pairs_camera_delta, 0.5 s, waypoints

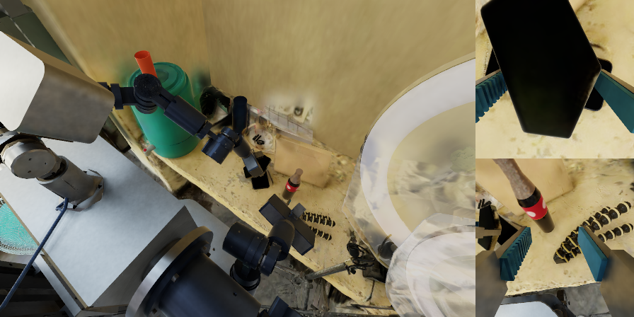R 188 164 698, 40 -13 91, 70 69 -21, 46. L 86 37 934, 37 37 85, 37 78 -50, 77. Camera 1427, 0 -54 -84

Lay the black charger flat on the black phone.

R: position x=+0 y=+0 z=+0 rotation rx=+0.1 ry=+0.0 rz=-0.1 grip=-1 | L: position x=+12 y=+12 z=+42 rotation rx=+0.2 ry=+0.0 rz=-0.3 grip=-5
